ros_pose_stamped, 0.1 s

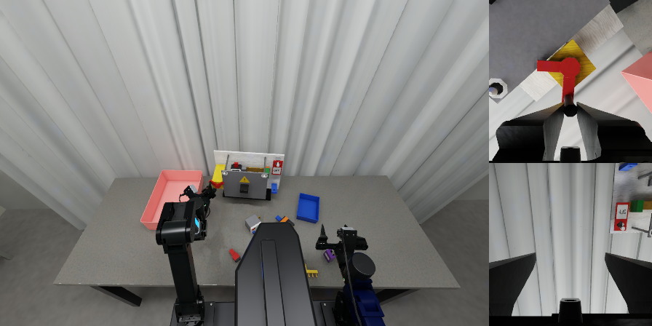R 249 -256 274, 99 -3 -13, 4 100 2, 84. L 481 249 230, 99 -10 -13, -3 65 -76, 15. Camera -105 74 996, 70 1 -72, -1 -100 -1
right_pose: {position: {x: 0.2493, y: -0.2555, z: 0.2744}, orientation: {x: 0.018, y: 0.751, z: -0.006, w: 0.660}}
right_gripper: {position: 0.0838}
left_pose: {position: {x: 0.4815, y: 0.2489, z: 0.2303}, orientation: {x: -0.281, y: 0.698, z: -0.308, w: 0.582}}
left_gripper: {position: 0.0151}

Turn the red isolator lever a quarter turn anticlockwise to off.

left_pose: {position: {x: 0.4810, y: 0.2532, z: 0.2215}, orientation: {x: -0.346, y: 0.669, z: -0.366, w: 0.546}}
left_gripper: {position: 0.0115}
